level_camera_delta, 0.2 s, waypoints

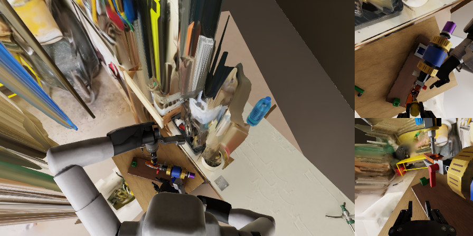R -109 1177 225, -85 13 51, 52 33 79, 28. L -108 1033 309, -2 99 -12, 24 -11 -96, 20. Camera 1202, 1 88 47, 100 -1 0

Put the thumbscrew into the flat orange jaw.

R500500500500500500499 L501506500499500499480
